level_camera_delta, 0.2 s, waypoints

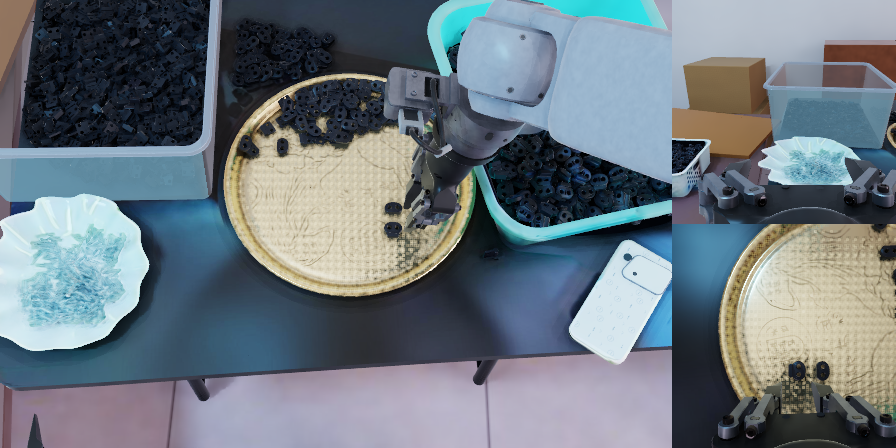R 84 867 419, -23 97 -1, 3 2 100, 29. L -318 771 160, -12 25 96, 99 -2 13, 90. Camera 915, 0 90 43, 100 0 0

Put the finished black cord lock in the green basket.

R496509499500500500501
